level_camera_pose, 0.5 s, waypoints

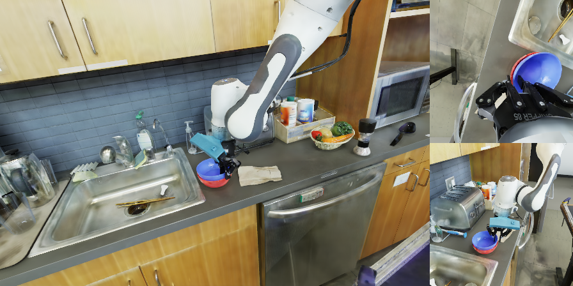R -14 432 646, -9 99 12, -61 -15 78, 26. Camera 493, -5 42 90, 99 12 0
R497608411491599512439485578026

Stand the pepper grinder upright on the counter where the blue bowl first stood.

R498600411490599512439485578026
